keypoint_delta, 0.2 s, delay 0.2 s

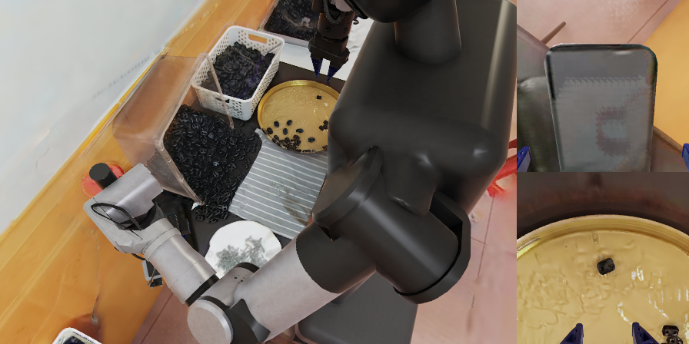R 201 781 813, 0 100 0, 83 0 -56, 33. L -237 828 288, 0 100 0, -97 0 -26, 99. Camera 879, 0 86 51, 100 0 0

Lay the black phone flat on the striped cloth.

R500500500497500502504500497 L501527501504500501496500499
